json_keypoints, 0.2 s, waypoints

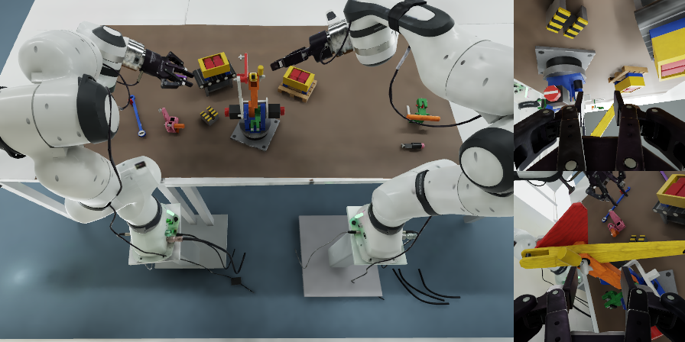R 370 -35 314, -7 90 -44, 76 -24 -60, 47. L 435 265 183, 4 -80 -60, 99 -5 13, 35. Camera -294 6 982, 42 2 -91, 1 -100 -2
{"right": {"points": [378.0, -142.2, 366.4, 344.3, -26.7, 334.1, 395.6, -42.6, 293.7]}, "left": {"points": [430.4, 361.1, 254.6, 461.9, 263.4, 186.7, 407.4, 266.1, 179.7]}}

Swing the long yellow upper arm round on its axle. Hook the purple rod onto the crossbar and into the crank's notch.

{"right": {"points": [386.2, -144.6, 351.4, 355.7, -26.4, 325.8, 401.0, -44.6, 278.3]}, "left": {"points": [467.6, 385.5, 244.3, 494.3, 293.8, 166.7, 439.7, 298.5, 161.8]}}
